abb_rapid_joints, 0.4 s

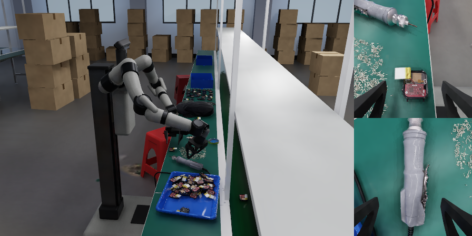R joints -37 42 -30 -62 -16 -64 -98, 424 -278 81, -32 16 -93, 48 88 -2, 74. L joints -20 49 -65 -116 12 9 -27, 290 -64 46, 2 -85 -53, -100 -2 0, 67. Camera 513 -1747 819, -11 93 -34, 99 12 0
T_ROB_R: MoveAbsJ [-37.4,42.4,-30.3,-62.2,-15.6,-64.2,-98.4], vmax, fine, tool0;
T_ROB_R: g_MoveTo 74.3;
T_ROB_L: MoveAbsJ [-20.1,49.4,-65.4,-116.0,12.4,8.9,-27.3], vmax, fine, tool0;
T_ROB_L: g_MoveTo 66.7;

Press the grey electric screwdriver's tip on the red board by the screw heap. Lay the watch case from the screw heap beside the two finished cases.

T_ROB_R: MoveAbsJ [-36.5,33.0,-25.4,-48.4,-30.4,-70.4,-90.9], vmax, fine, tool0;
T_ROB_R: g_MoveTo 67.5;
T_ROB_L: MoveAbsJ [-18.0,44.6,-65.2,-111.2,10.3,9.3,-27.1], vmax, fine, tool0;
T_ROB_L: g_MoveTo 64.2;
